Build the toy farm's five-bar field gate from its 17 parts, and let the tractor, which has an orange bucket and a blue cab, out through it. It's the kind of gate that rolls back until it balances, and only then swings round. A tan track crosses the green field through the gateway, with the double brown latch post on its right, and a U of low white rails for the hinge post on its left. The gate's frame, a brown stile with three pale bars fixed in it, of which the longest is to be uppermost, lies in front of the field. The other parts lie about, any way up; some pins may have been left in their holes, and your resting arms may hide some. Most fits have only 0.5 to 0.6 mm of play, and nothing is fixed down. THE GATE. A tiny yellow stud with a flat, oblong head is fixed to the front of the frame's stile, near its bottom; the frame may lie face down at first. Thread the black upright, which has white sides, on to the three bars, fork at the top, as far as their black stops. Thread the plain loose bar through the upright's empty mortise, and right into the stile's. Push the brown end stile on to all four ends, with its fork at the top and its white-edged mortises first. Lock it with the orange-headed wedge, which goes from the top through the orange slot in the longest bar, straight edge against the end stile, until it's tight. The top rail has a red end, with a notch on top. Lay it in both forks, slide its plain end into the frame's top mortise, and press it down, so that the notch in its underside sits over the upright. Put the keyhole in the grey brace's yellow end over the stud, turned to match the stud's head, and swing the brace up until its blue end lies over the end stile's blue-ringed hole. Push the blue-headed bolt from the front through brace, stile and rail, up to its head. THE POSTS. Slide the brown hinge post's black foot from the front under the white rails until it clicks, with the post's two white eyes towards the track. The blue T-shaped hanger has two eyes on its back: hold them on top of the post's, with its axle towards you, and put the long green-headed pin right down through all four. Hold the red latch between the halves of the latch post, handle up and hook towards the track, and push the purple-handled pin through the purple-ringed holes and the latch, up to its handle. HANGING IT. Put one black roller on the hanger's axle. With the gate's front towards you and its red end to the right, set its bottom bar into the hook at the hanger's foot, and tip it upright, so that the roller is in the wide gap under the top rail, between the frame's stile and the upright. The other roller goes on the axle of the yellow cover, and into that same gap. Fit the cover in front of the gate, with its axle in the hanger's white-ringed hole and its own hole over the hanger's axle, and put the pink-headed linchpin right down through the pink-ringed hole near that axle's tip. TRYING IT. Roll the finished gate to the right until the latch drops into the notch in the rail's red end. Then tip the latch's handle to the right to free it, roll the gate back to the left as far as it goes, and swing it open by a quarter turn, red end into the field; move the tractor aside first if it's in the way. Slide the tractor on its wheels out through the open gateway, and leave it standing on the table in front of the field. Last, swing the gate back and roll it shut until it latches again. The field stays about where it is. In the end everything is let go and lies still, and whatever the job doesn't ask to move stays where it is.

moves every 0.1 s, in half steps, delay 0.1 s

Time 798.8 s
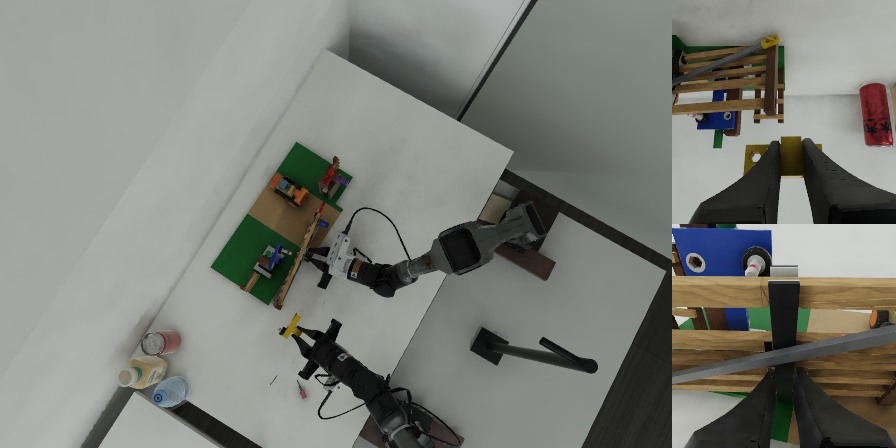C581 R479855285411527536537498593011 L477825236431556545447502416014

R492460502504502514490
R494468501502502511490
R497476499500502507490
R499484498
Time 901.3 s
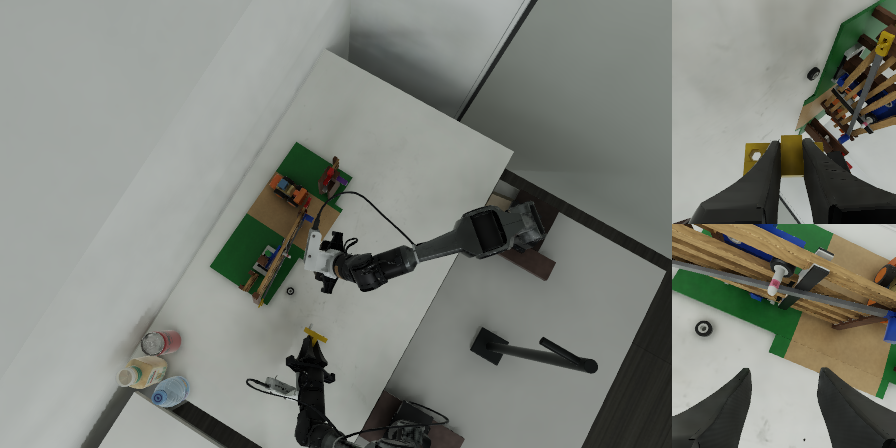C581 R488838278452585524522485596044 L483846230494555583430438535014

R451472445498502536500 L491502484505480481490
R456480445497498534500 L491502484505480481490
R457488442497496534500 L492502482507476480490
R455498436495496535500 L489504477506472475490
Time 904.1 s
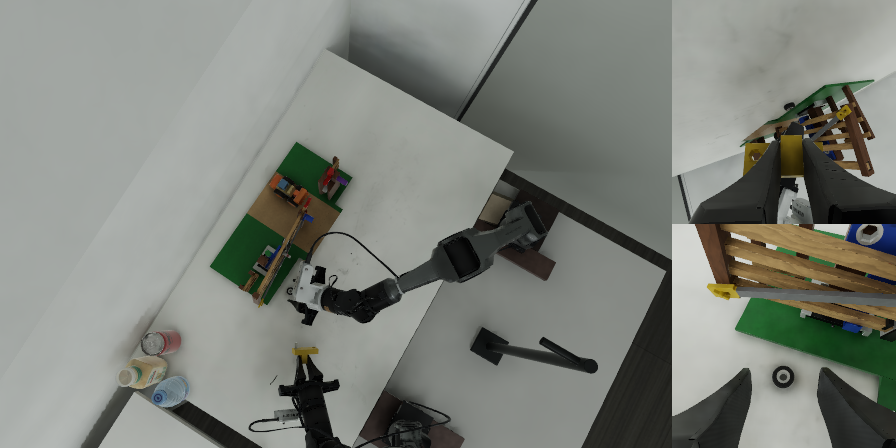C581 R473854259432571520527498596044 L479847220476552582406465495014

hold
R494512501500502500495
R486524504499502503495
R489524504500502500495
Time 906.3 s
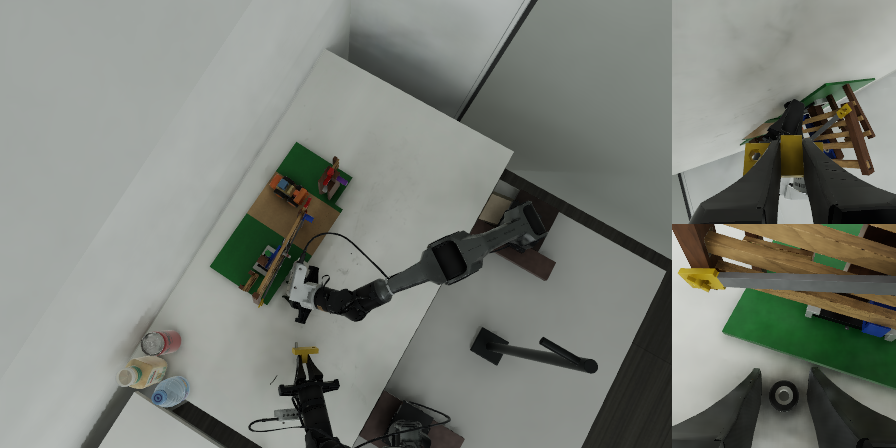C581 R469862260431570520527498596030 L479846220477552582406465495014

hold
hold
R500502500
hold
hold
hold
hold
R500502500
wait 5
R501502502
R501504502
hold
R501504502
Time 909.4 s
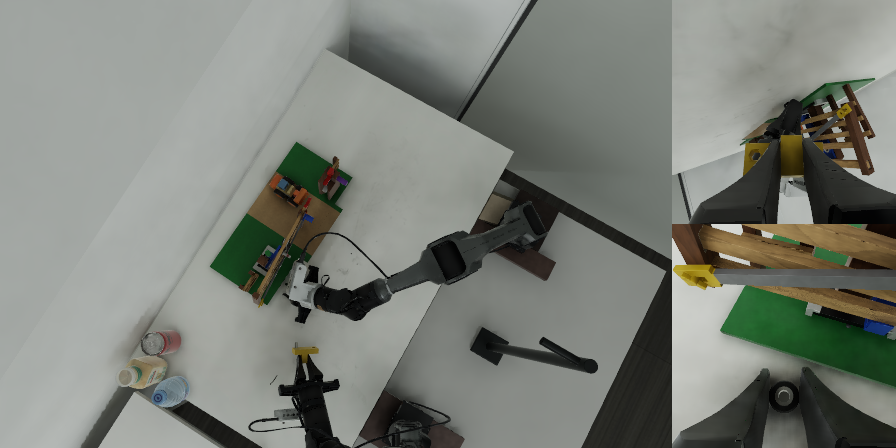C581 R469863260431570520527499596019 L479846220477552582406465495014

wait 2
R511488498502502499500
R519478496
R531458501501506497500
R537436504495508496500
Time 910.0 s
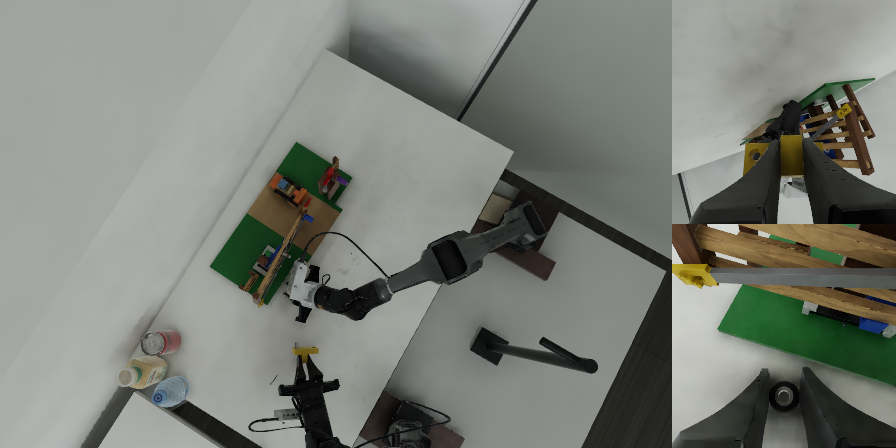C581 R470862261432570521528498596019 L479846220477552582406465495014

R541438518486518492500 L514502515500508500490
R541448534478526487500 L524504530499514498490
R538472533478526487500 L545508548499524498490
R531490533483522487500 L556508560499530498490
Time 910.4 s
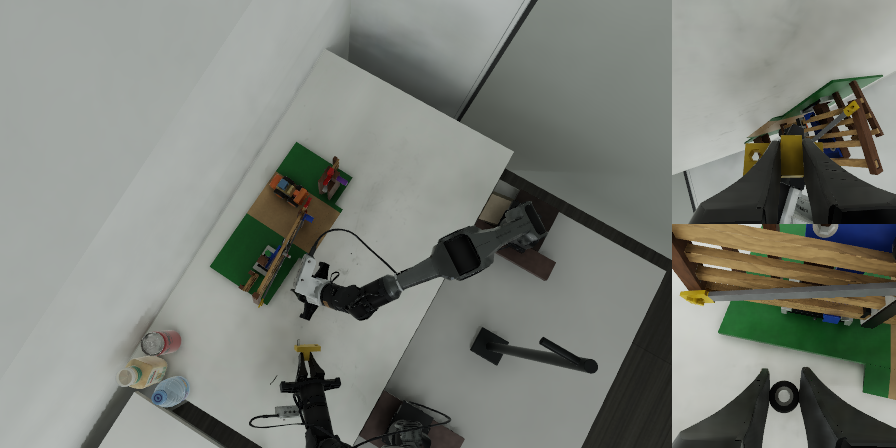C581 R475853263438575522538504592019 L481847222480552583406466499014

R520498523490514492500 L545508545499522498490
R516500516491510493500 L549508543499524498490
R517500513490510494500 L557508545498526497490
R515498514490512494500 L561508548498528497490
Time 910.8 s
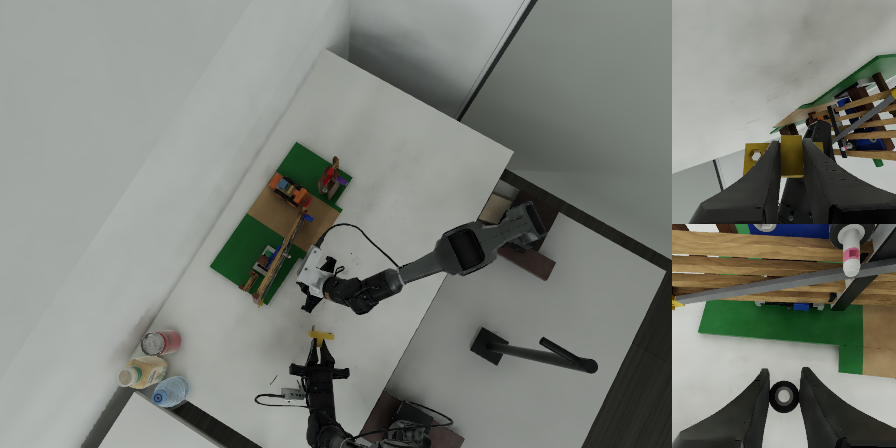C581 R479852266444579523547508588019 L489848231494552585406467513014

R523500519484518493500 L567510547498530497490
R530502524480522489500 L570510545498530497490
R529502522480522489500 L565508539499526498490
R535504524476526486500 L567508535499526498490
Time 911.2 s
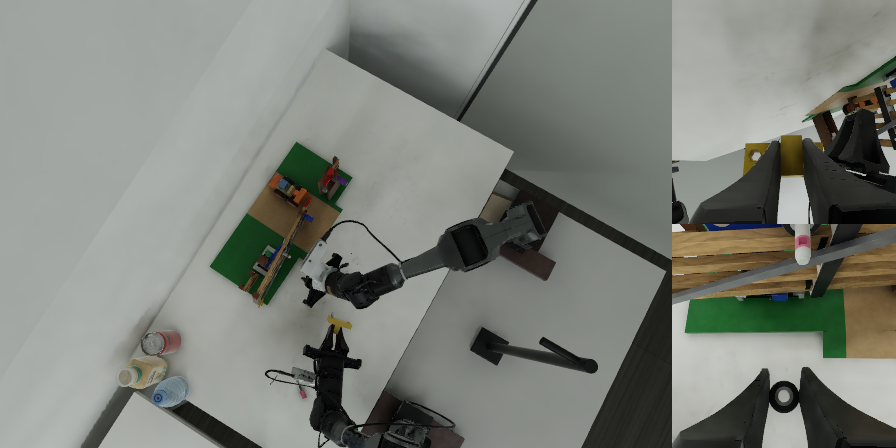C581 R482851269449584521555513582019 L500849238509553584409469529014

R541508522473530486500 L570510533498528497490
R547510521469534483500 L566510529498526497490
R549512520468536482500 L558508524499522498490
R551512516468536482500 L536504514500514500490
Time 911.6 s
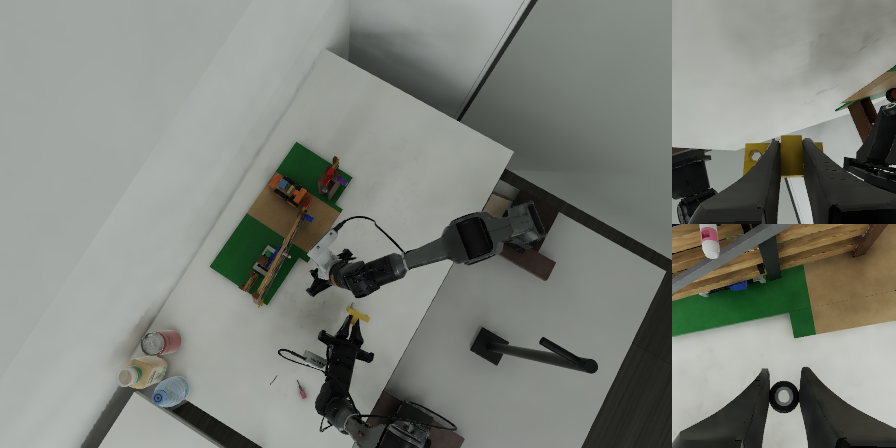C581 R488851273459590517569518570019 L511850244523553582414471542014

R551512512468536482500 L517502506500506500490
R552512506466536481500 L505500501
R551514505466536481500
R552512502466536481500
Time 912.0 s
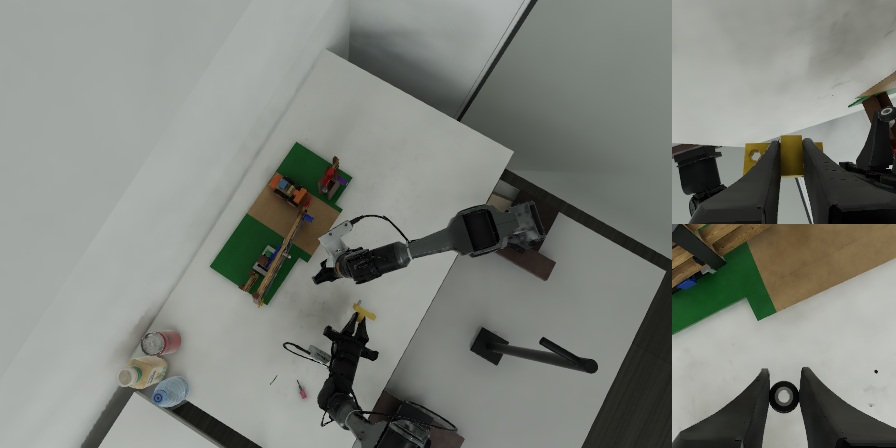C581 R496851275470595509584521551019 L514851245526553581416472546014

R552512497466536478500
R552510493466538478500
R552510490466538478500
R551510488465538479500
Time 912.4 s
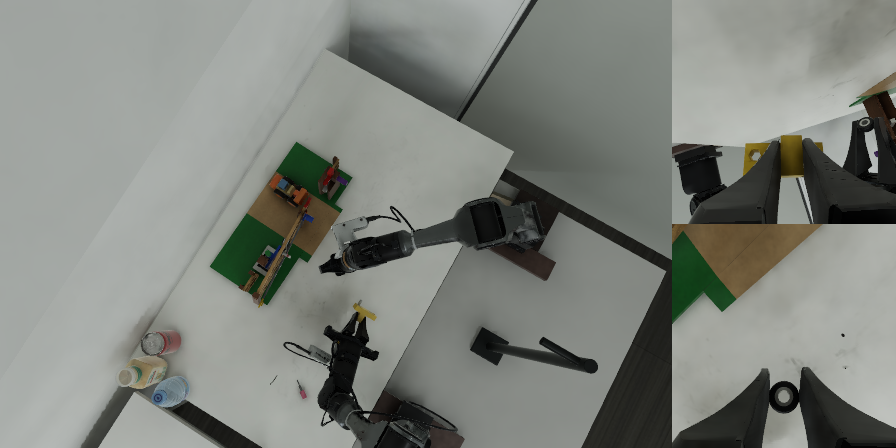C581 R502850275479598499592520533019 L514851245526553581416472546014

R550510487463538477500
R548508483462538476500
R548506479464538475500
R547504477464538475500
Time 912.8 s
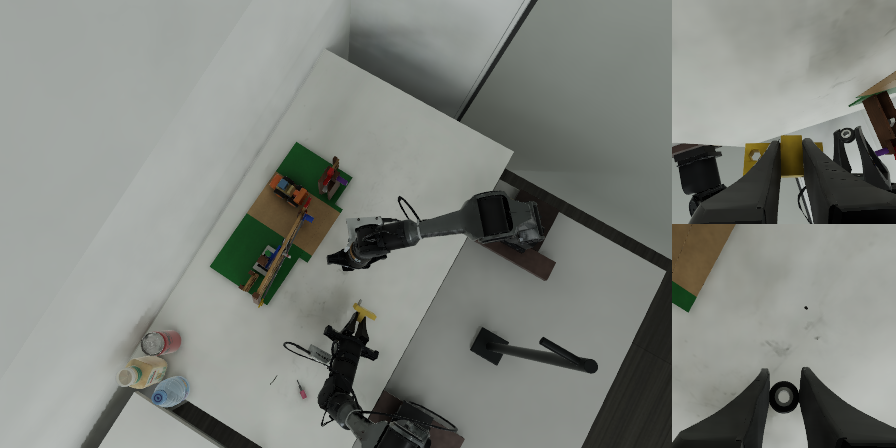C581 R509849275487598485599514508019 L514850245526553581416472546014

R548502474461538474500
R546500471461538474500
R543500470460538472500
R542498468460538472500
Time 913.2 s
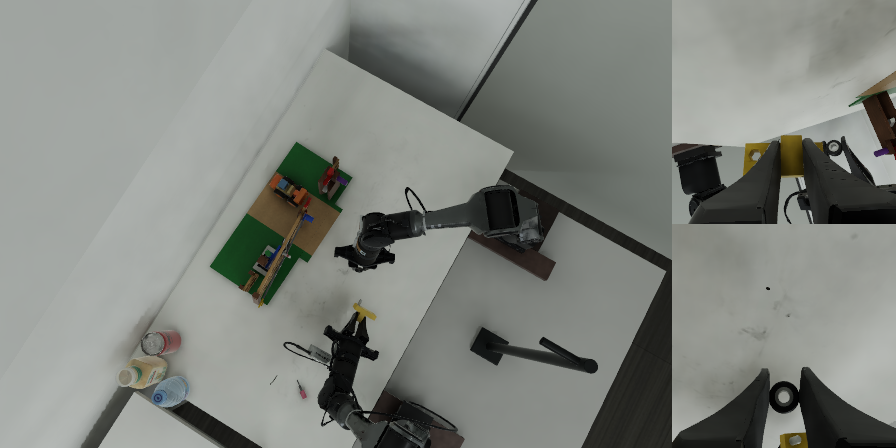C581 R514846273491596472599506487019 L514850245526553581416472546014

R541496467459538470500
R538494466458538472500
R534494464457538470500
R532494463456538468500
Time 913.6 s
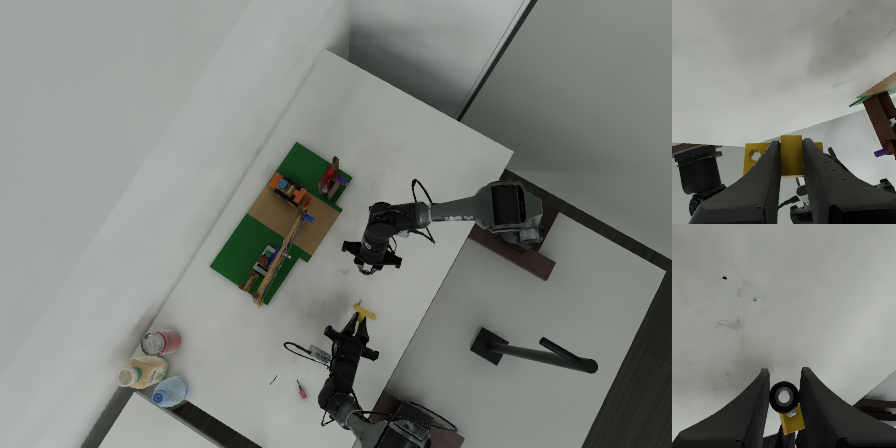C581 R518843271493590458595493469019 L514851245526553581416472546014

R529494462457538467500
R527498463456538465500
R526502461457538463500
R517516458463534464500
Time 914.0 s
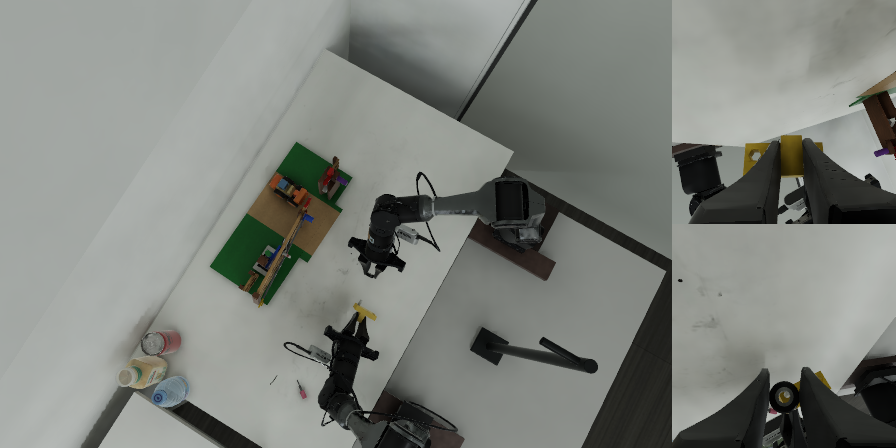C581 R521841269493584445586477454019 L514850245526553581416472546014

R510524454466528466500
R506528459474522471500
R503528459479516475500
R502522460482510481500
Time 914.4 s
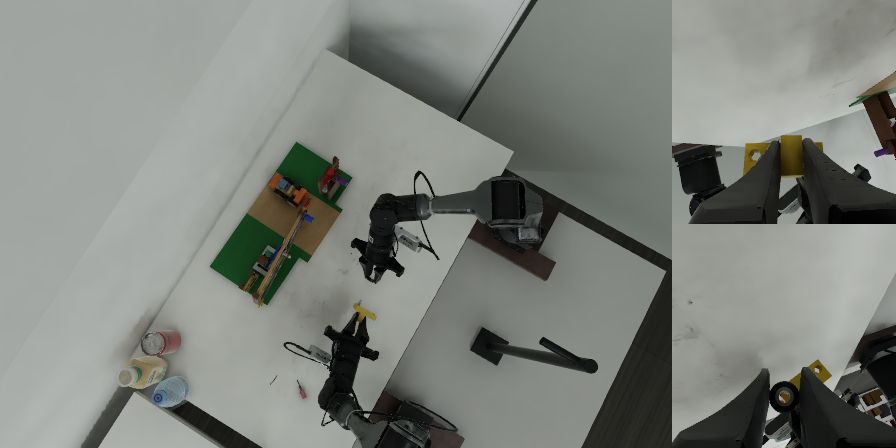C581 R521843267494579439577464446019 L514850245526553581416472546014

R499518459484508484500
R496516458485506486500
R494512457484506489500
R494512457484506489500
